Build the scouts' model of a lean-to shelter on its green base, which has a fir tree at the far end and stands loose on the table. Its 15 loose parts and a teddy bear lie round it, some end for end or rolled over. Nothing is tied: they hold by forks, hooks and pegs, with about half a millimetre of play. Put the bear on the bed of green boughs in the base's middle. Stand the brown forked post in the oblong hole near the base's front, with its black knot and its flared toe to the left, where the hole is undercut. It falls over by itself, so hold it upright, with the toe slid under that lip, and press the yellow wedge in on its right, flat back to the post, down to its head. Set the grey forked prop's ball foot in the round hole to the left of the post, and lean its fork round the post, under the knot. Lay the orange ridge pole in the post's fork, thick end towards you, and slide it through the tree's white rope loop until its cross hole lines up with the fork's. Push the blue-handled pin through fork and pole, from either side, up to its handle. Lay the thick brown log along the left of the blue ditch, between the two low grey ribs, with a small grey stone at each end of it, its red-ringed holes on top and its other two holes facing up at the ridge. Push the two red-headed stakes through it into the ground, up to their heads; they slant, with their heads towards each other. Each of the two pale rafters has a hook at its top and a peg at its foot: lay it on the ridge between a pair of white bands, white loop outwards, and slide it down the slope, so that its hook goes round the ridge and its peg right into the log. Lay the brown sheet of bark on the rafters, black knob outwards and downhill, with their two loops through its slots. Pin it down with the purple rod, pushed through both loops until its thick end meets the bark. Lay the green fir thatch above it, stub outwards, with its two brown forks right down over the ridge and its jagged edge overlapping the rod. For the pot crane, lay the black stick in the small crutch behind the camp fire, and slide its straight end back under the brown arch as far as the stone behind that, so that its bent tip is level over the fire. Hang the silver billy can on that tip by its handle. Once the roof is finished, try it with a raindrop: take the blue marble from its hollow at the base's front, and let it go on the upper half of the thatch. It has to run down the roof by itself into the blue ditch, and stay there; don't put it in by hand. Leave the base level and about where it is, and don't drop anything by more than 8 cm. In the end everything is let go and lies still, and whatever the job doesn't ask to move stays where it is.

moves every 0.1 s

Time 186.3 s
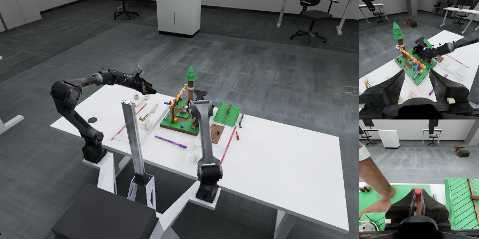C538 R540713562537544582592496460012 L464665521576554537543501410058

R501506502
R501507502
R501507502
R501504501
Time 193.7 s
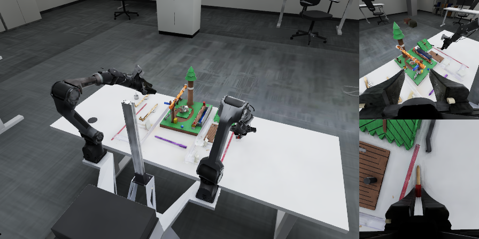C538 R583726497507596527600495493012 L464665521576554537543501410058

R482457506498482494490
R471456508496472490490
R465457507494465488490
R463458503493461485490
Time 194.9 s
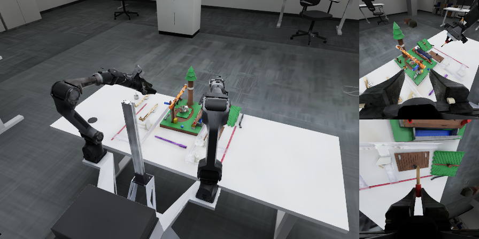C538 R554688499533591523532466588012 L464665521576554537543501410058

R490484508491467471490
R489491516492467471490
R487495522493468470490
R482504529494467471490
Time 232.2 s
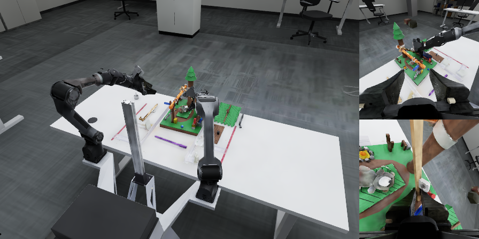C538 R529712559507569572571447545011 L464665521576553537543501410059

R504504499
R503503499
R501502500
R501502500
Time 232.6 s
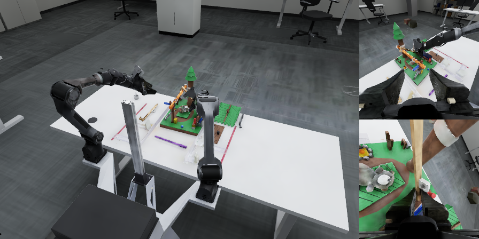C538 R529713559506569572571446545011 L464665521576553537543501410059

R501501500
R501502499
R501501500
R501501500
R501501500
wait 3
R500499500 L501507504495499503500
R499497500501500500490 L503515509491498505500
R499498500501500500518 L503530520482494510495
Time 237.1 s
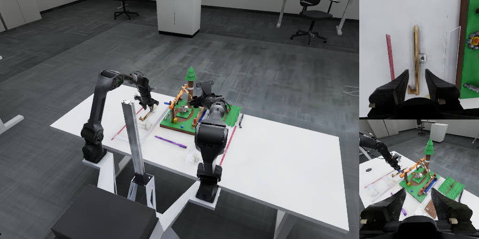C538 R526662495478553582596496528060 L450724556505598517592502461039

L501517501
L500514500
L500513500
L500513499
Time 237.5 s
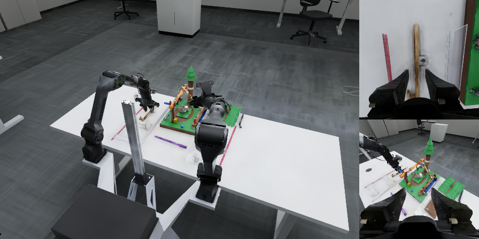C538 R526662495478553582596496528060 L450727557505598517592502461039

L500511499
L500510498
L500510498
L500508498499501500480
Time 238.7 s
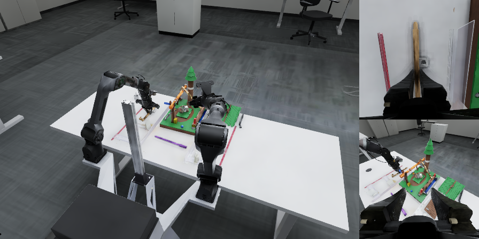C538 R526662495478553582596496528060 L450730557505598517591502459011

L500502498499499500490
L500501498499499500490
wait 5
R505509501498500494500 L498490499
R510518503497501489500 L497478499
R523532506494502477500 L497459487500501499490
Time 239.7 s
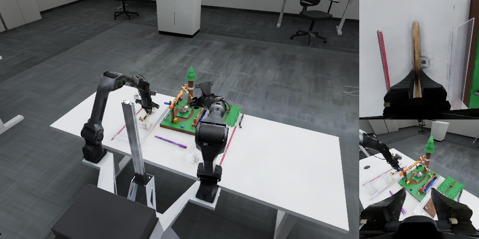C538 R526665495481556581595491529060 L449728555505599515591502460011

R534542508493503468500 L498441478501503498490
R541545509494501460493 L496431463503504496490
R542543510495499457493 L492431450503505495490
R537534512498495455493 L489437439503507494490
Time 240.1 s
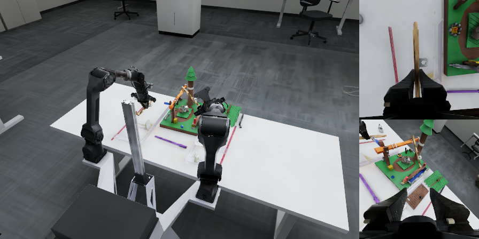C538 R537678499505564576584456532054 L447708543509598516590499457011

R532527514500492455500 L487442433503508493490
R521518517503488456495 L496450432503511491490
R513513519505484457500 L505456433503514489490
R500508521507480460495 L514464444502515489490
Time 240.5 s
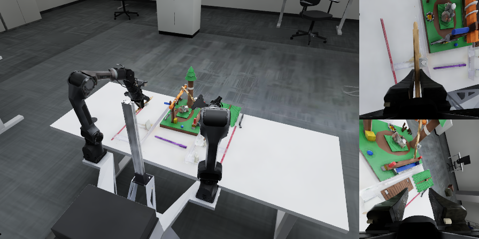C538 R543685504522557579549424541048 L446693521521596516584490447011

R491505523509477462500 L517471454502514489490
R476503522511473466494 L523475460501515488490
R466503520512470469500 L527477462501516487490
R452504515513467473495 L539485468501516487490
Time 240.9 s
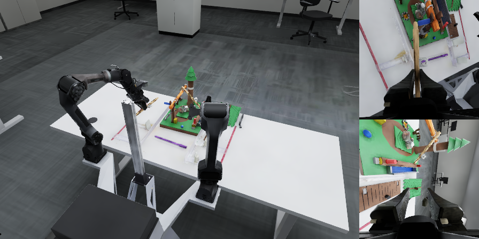C538 R536688511515542589505409542041 L453686507535593510573480434011

R443505511514464476500 L549492474500516487490
R434507502514462480495 L560508489501513488490
R429508495513460484500 L567522502501510490490
R433508487511463489500 L564528510502507492490
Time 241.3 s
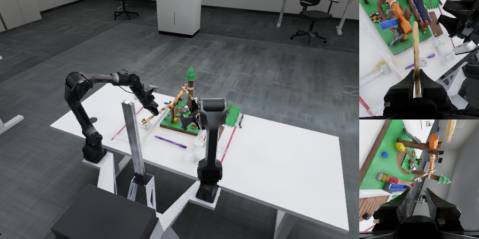C538 R516692513485530594471408525036 L470692501545590501560471426011

R438508483510467493500 L558528512503504494490
R452506482507474496500 L544520510504503495490
R464504484505481499500 L534514508504502496490
R478501488503488500500 L521503507504501496490
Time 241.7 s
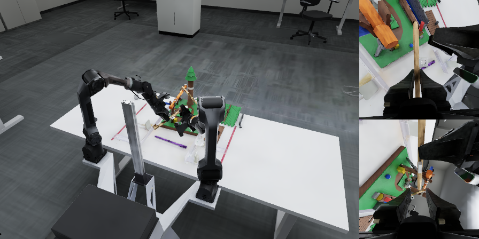C538 R502694509461526589461409509036 L482702502546589499557469424011

R488500492502494501500 L513496507503500496490
R494499494502497501500 L508492506503500496490
R496499495501498501500 L507491506503500497490
R496499495 L506492507504500497490
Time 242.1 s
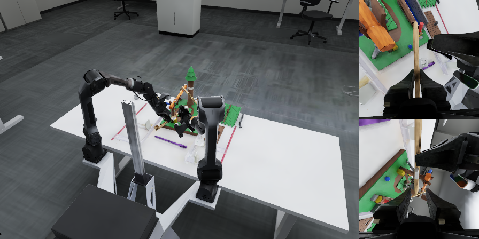C538 R500694508459525588460409507036 L484703502547588499557469424011

R496499495 L506492507503500497490
R497499496 L505493505503500498490
R498498498 L503495503
R499498499 L501497502
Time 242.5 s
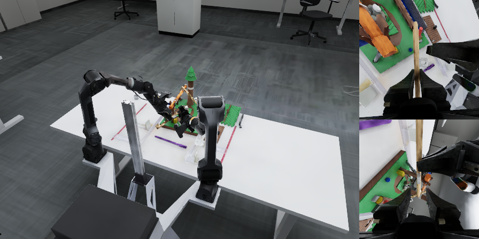C538 R500694507459524588461408507036 L485701504549587501556469423011

hold
hold
hold
hold
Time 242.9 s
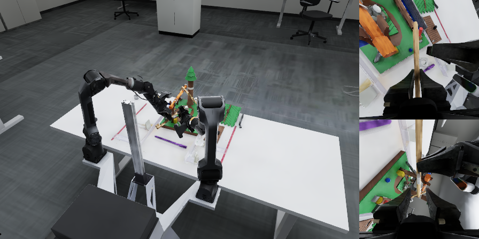C538 R500694507458524588461408507036 L485701504549587501556470423011

R497501507
R494503513500500501500
R493504517
R495504517
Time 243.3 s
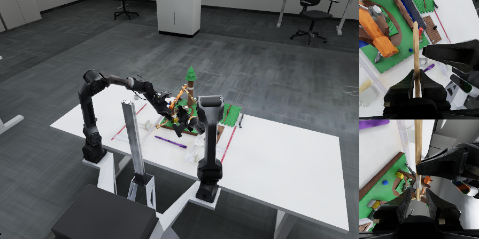C538 R498695510457524587461408506036 L485701504549587501556470423011

R497504515
R498504513
R499504512
R499504512
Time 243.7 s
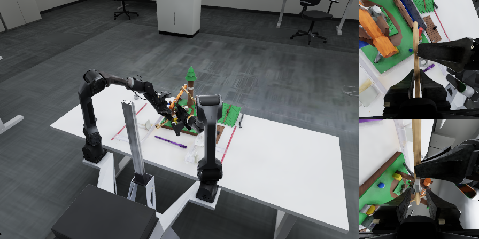C538 R496695513456523587462408506036 L485701504549587502556470423011

R500504512
R500505511
R501505508499502500484
R502505506498502499484
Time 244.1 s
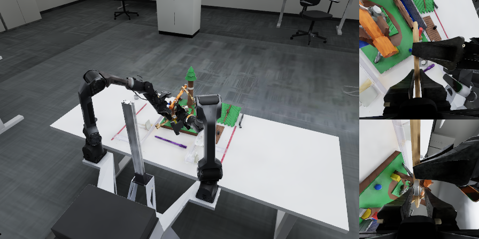C538 R495696515456523587463407506025 L485701504549587502556470423011

R503504505499501499492
R503503504
R503503504
R502503503
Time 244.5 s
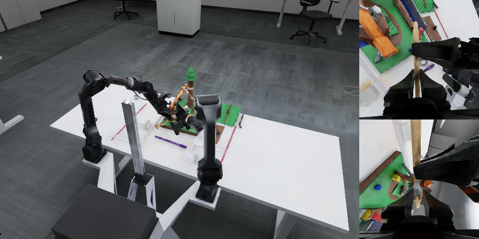C538 R495696515456523587462407506020 L485701504549587502556470423011

R502502503499501499480
R501502502499501499480
R501501501500501500490
R501501501500501500490
R501501501500501500490
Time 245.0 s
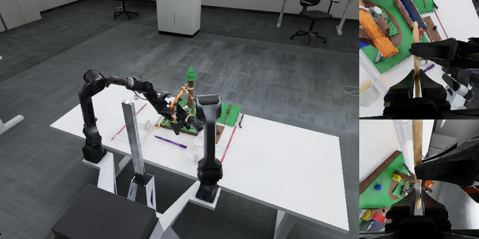C538 R495696515457524587462408506011 L485701504549587502556470423011

hold
hold
hold
hold
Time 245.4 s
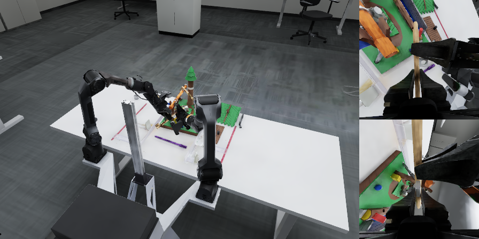C538 R495696515457524587462408506011 L485701504549587502556470422011

L501500499499500500518
L501500499499500500518
L494492500500500500514
R500498500 L487484501
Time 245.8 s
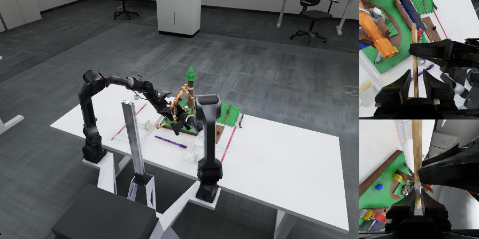C538 R495697516458524587462408507011 L485699504550587502555470422028

R499497500 L480472503501500499500
R499497500 L476464505502501497500
R500497499 L474457515510504490512
R500498499 L473453524518506484512
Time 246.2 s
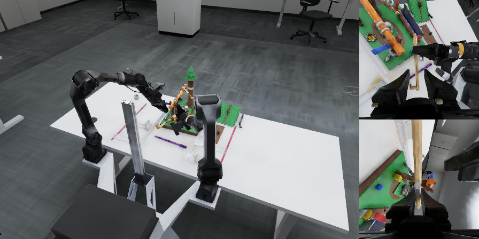C538 R495697516458524587462408507011 L478687507556583506552470420036

R505488498500501500490 L471450530526507481517
R510479496499503500490 L469450532531505480512
R523461491498508500490 L470456530531502484513
R533449485498512500490 L471462526529499487507
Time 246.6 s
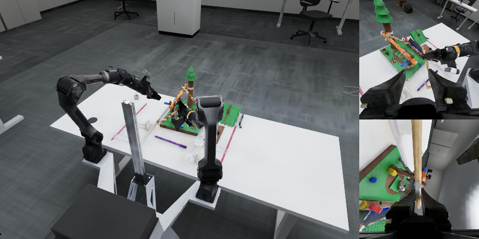C538 R499688515462524590463408508011 L469671516573563525541488410055

R542447480498516500490 L477473520521498492506
R545451477497518501490 L482482515516498495500
R557461482494525502490 L489492509509498498500
R567469488492530503490 L493499505504498499500
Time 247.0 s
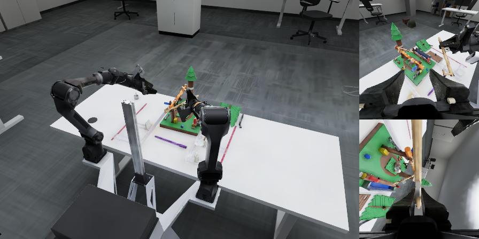C538 R515670509482525595466408518011 L465664520577553535541501409059

R575482495487535505490 L496502504
R577489498484538508490 L497503503
R567502497479536513490 L496503503
R557511494476533516490 L496503503
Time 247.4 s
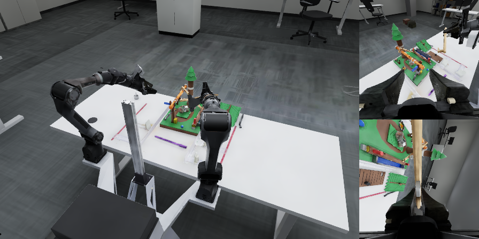C538 R538666509518541589487411544011 L465664521577553536542501409059

R536519491475525519490 L497503502
R521524491474519520490 L499501501
R504526491473512523490
R492526491473508526490
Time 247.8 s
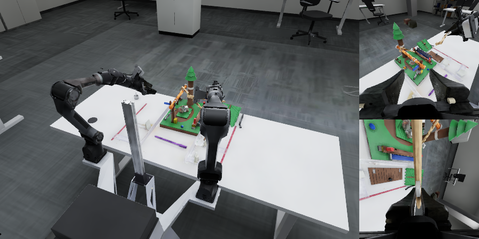C538 R545671507523568569517427566011 L464665521576553537543501410059

R475523494473502530490
R464520497473498533490
R455517505475492534490
R451514511478489535490
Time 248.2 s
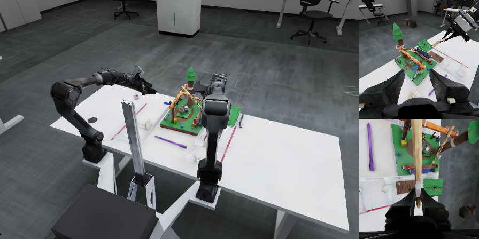C538 R535677509494588547538459583011 L464664521576553537543501410059

R455522523484488532490
R462529531488489528490
R468543540490491524490
R472552544491493522490
